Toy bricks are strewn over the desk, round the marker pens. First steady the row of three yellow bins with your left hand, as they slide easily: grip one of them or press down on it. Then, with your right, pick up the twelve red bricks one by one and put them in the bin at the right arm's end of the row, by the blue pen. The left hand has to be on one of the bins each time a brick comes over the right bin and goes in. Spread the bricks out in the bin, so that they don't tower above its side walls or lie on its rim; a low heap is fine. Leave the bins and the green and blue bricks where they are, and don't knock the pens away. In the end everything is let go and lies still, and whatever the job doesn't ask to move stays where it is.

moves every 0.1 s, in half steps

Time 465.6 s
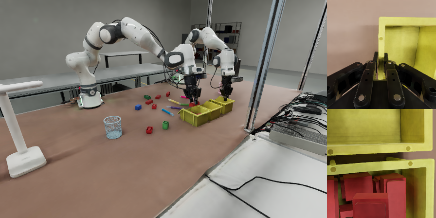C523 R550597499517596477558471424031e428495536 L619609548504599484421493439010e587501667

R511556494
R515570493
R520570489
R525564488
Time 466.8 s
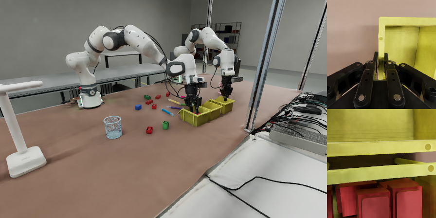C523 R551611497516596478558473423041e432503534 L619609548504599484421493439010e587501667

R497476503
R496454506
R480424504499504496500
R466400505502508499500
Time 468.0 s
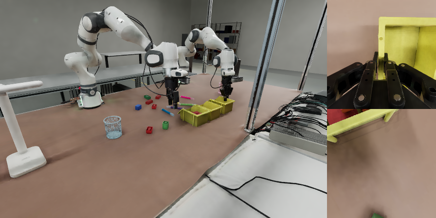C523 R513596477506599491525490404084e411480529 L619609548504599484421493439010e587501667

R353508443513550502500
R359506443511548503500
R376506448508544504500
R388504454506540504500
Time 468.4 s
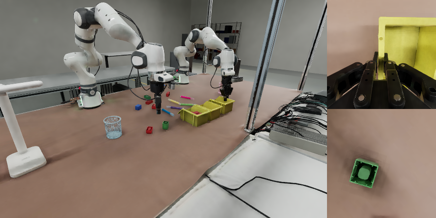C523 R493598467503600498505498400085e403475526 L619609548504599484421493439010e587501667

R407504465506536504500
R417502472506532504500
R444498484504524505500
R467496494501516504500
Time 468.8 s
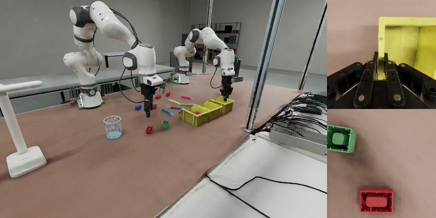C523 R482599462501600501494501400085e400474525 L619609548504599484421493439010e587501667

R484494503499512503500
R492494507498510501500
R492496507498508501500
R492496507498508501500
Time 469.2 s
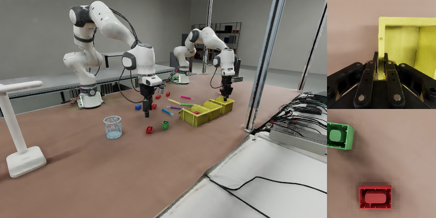C523 R481599462500600501492501400085e399474526 L619609548504599484421493439010e587501667

R494496506498506501500
R497496503
hold
hold
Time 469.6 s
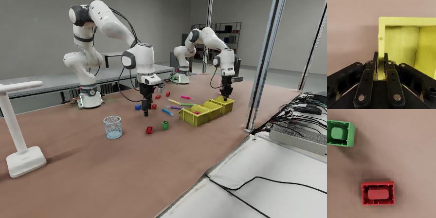C523 R481598463500600501489501401085e398473527 L619609548504599484421493439010e587501667

R501502497
R501504496
R503504495
R502502493
R503502495
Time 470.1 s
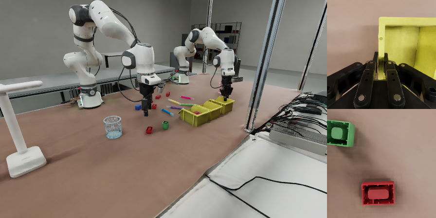C523 R481598463500600501489501401085e398473527 L619609548504599484421493439010e587501667

R503502495
R501502497
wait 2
R506524494
R512546492
R517576488
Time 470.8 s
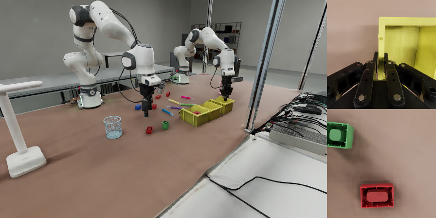C523 R481600463501600501489501401085e399474526 L619609548504599484421493439010e587501667

R520598485
R518604484
R515600482
R513582483
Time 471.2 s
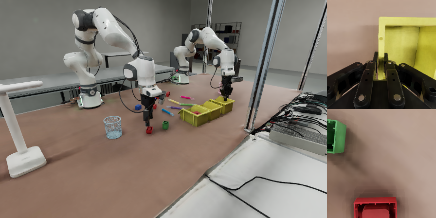C523 R482614463501600501490501401085e404479521 L619609548504599484421493439010e587501667

R512566486
R505548490
R499536496
R499522496
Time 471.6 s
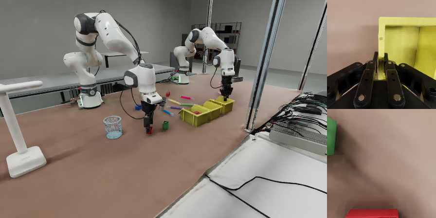C523 R482622463501600501490502401085e407483519 L619609548504599484421493439010e587501667

R499512496
R499506496
R499504496
R499504496497498503460
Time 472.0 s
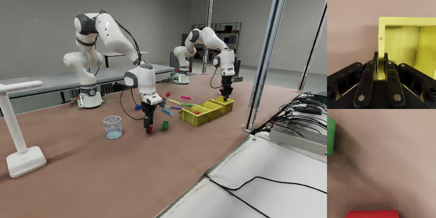C523 R482623463501600501490501401084e407484518 L619609548504599484421493439010e587501667

R499504496497498503460
R499504496499500503460
R499504498499500503460
R499502498500500500460
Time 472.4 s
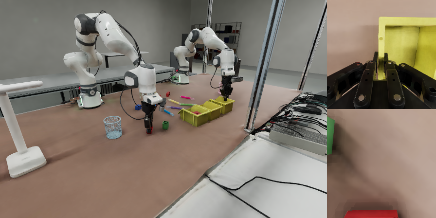C523 R482623462500600500490500400047e407484519 L619609548504599484421493439010e587501667

R499504498500500500460
R499502498500500500460
R499502498500500500460
R499482498
R499462498
R510428505500496500490
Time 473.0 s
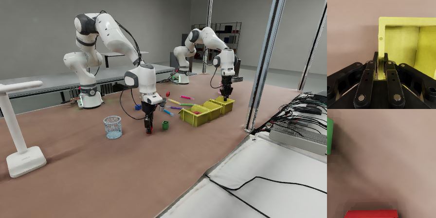C523 R482622462500600500490500400047e407483519 L619609548504599484421493439010e587501667

R517394513500492500490
R550378543500478500490
R581374568500466500490
R611392594501454502490
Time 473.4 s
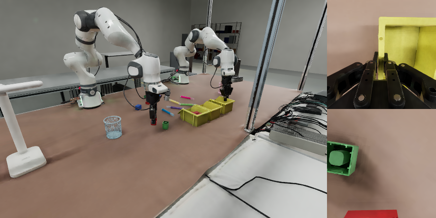C523 R491608466501600498498498400047e406479523 L619609548504599484421493439010e587501667

R627414606501450502490
R636436607501448502490
R638450602501446502490
R640466595501446502490
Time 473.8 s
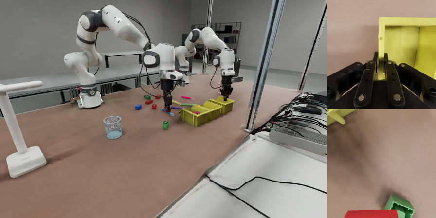C523 R511598483502600496522496402047e411480529 L619609548504599484421493439010e587501667

R645478592501446502490
R644490586501450502490
R642498582501452502490
R629504574501456502490
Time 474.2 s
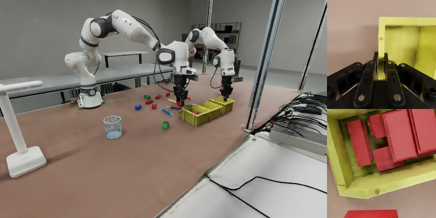C523 R530596497502600495543494410047e420487532 L619609548504599484421493439010e587501667

R618504567503460501490
R600502556503464501490
R586500546503468501490
R559494527503478501490
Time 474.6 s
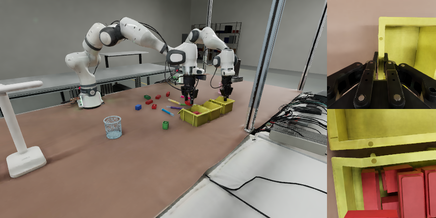C523 R544598506503600494556493417047e429497534 L619609548504599484421493439010e587501667

R536490514504484501490
R518488505504490501490
R506486500505490503490
R501484502505492503490
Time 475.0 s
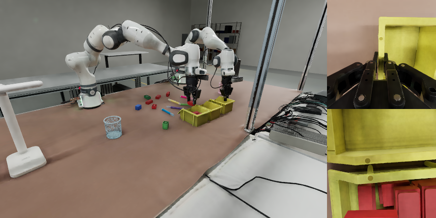C523 R548599507503600494558493419047e431501534 L619609548504599484421493439010e587501667

R501484504505492503490
R502488506504494501490
R502494508504496501490
R500500506
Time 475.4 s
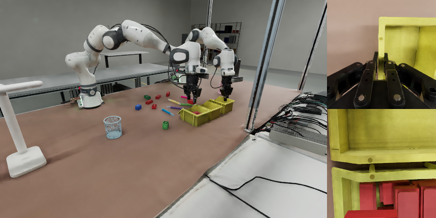C523 R548597507503600495560494420047e431501534 L619609548504599484421493439010e587501667

R499504503
hold
hold
hold
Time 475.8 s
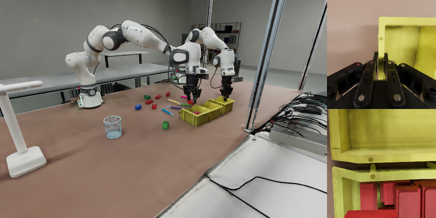C523 R548597507502600495560495421047e431502534 L619609548504599484421493439010e587501667

R501496504
R501496504
R501498504
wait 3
R507520502
R513542500
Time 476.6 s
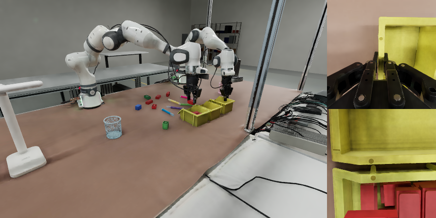C523 R548598507502600496560495420047e431503534 L619609548504599484421493439010e587501667

R517560501
R523572501
R525566500
R525556498
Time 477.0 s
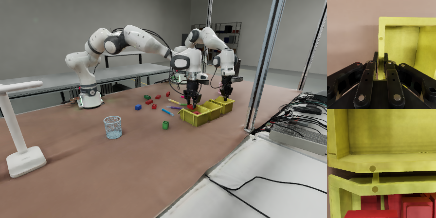C523 R548607508501600498560498420047e434508533 L619609548504599484421493439010e587501667

R522538495496500495490
R518522492494500496490
R510508492494498496514
R503500495494498496509
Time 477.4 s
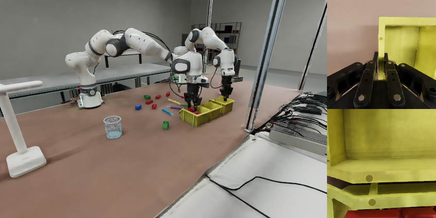C523 R549611509501600499560498420049e435511533 L619609548504599484421493439010e587501667

R497494497494498496509
R491488497495498497505
R484466497493498498500
R482442495494498500500
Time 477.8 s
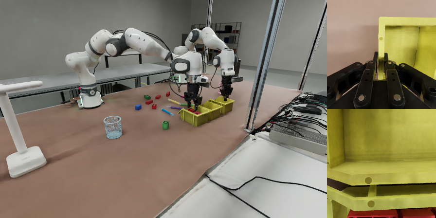C523 R550609509503600498560497420056e434509533 L619609548504599484421493439010e587501667

R459414505496508499500
R434394517496518501500
R385416548499536503500
R343442574501548504500
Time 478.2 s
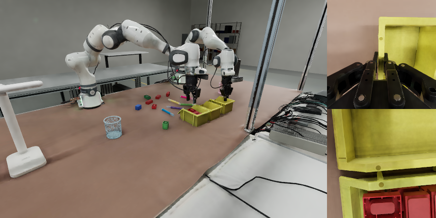C523 R546597512504600498553496416056e429498535 L619609548504599484421493439010e587501667

R315474596501554504529
R299498605501558504529
R290508606501560502528
R292510603501560502515
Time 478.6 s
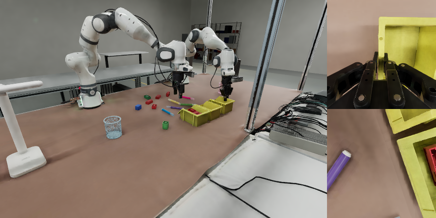C523 R524596528501600500530500404084e416479541 L619609548504599484421493439010e587501667

R300508597498558501500
R311504591497556499500
R332500580497552499500
R349498572497548497500
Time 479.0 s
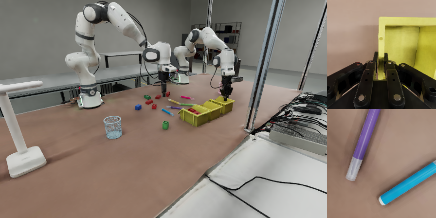C523 R500599542498600502505502400085e402467549 L619609548504599484421493439010e587501667

R374496558497542497500
R392496550497536497500
R425494529496526495500
R452494514496518495500
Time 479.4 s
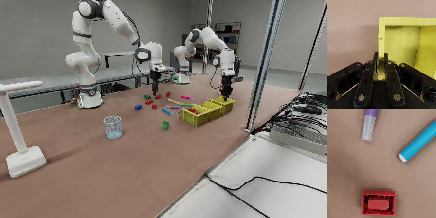C523 R487599550498600502491501400085e393462555 L619609548504599484421493439010e587501667

R473494500496512495500
R482494497496510495500
R489496497496508495500
R489496497496508495500
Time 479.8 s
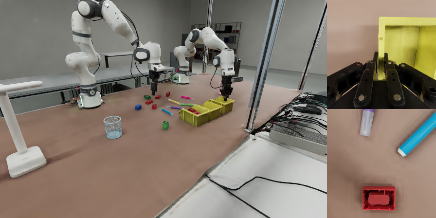C523 R486599550498600501489501401085e392461556 L619609548504599484421493439010e587501667

R487494498497506497500
R489494497
R493494498
R497496499
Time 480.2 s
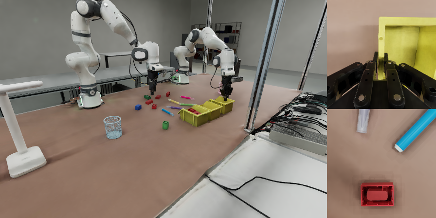C523 R484598550500600500486500401085e390460557 L619609548504599484421493439010e587501667

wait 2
R504504499
R504504499
R504504499
R504504501
R504504501
R504504501
R504504501
R510526499
R516546497
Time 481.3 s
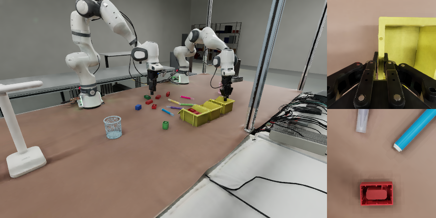C523 R484599550500600500486500401085e390461557 L619609548504599484421493439010e587501667

R522576495
R525596492
R523602493
R520598496
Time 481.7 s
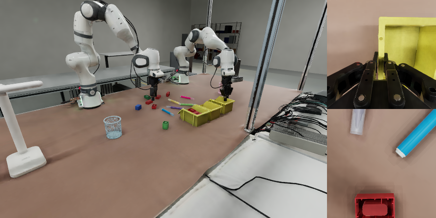C523 R485611550500600500486500401085e399465553 L619609548504599484421493439010e587501667

R516582497
R514568498
R505548496
R495534497
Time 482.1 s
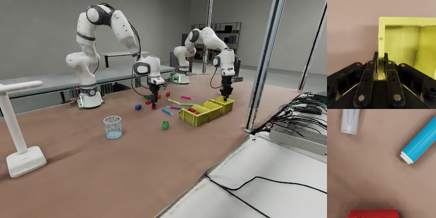C523 R486621550499600501486501401085e407469549 L619609548504599484421493439010e587501667

R495518497
R497508497
R499502496
R499500496
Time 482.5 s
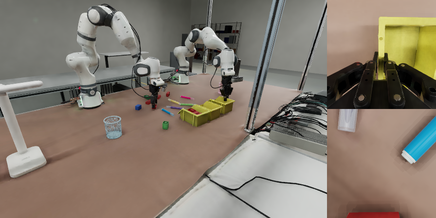C523 R485623550499600501486501401085e408470549 L619609548504599484421493439010e587501667

R498498494497500499460
R498498494497500499460
R497498497497500499460
R497498497499500498460
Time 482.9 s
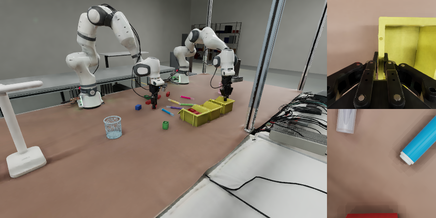C523 R486623550500600500486500401050e408470549 L619609548504599484421493439010e587501667

R496498499500500500460
R496498499500500500460
R495498497500500500460
R495498497500500500460
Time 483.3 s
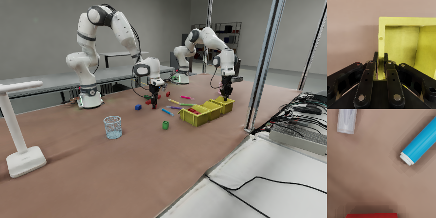C523 R486623550500600500486500401047e408470549 L619609548504599484421493439010e587501667

R495476497
R495454497
R507418489500494500490
R519384481500486500490
R554374453501470502490
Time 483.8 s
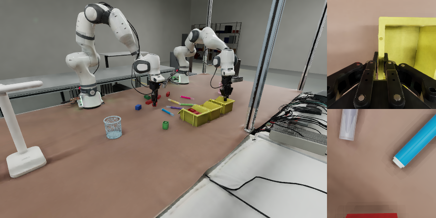C523 R487615547501600498489499401047e404468550 L619609548504599484421493439010e587501667

R588376429501456502490
R621400408501448502490
R642426401503444503490
R656456399506442504490
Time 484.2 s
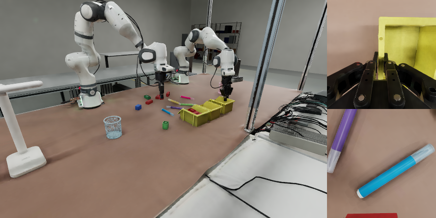C523 R501597532503600494513494401047e401467548 L619609548504599484421493439010e587501667

R666480398506440504490
R668500397506442504490
R666512396504442505490
R652520404504448505490
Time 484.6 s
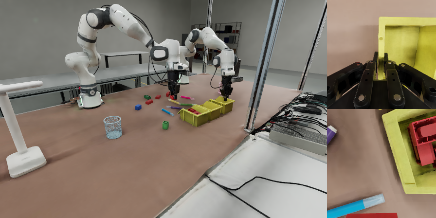C523 R522594516504600494539493408047e412476539 L619609548504599484421493439010e587501667

R640522412504452505490
R621520427504458505490
R604518439504464505490
R574512463503474503490
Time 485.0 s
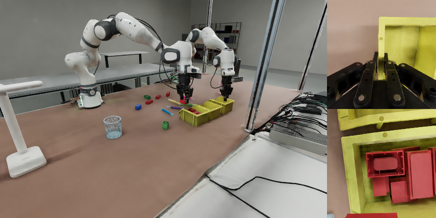C523 R537596504504600494555493417047e423490533 L619609548504599484421493439010e587501667

R551508488505482503490
R531504505505488503490
R517500513505490503490
R511496513504492505490
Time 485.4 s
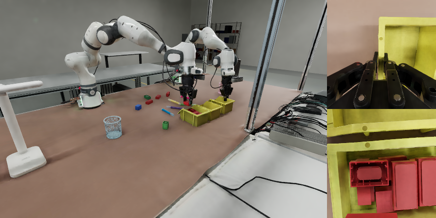C523 R541597502504600494558493419047e426495531 L619609548504599484421493439010e587501667

R508498512504492505490
R509500510503494503490
R511504507
R507506502
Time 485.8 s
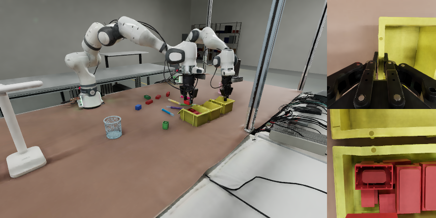C523 R542597503503600495560494420047e427496532 L619609548504599484421493439010e587501667

R503504501
hold
hold
R499496503
